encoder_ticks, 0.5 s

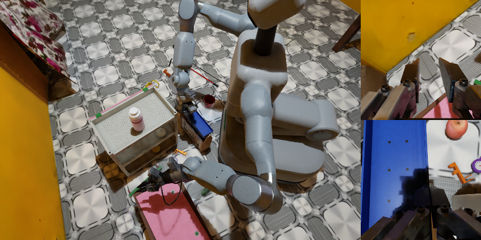R joints 35 78 -111 102 46 0 -25, 252 63 235, -30 39 -87, 71 70 6, 2. L joints 4 3 80 -113 -65 -7 -50, 443 545 353, 82 39 -41, 17 -86 -49, 23. Camera 208 707 1366, 9 -49 -87, -98 -18 0
2445,2939,784,3209,2568,2045,1769,2,2093,2084,2954,760,1309,1968,1479,23

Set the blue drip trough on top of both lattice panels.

2381,2903,795,3209,2487,2031,1810,0,2093,2084,2954,760,1309,1968,1479,24
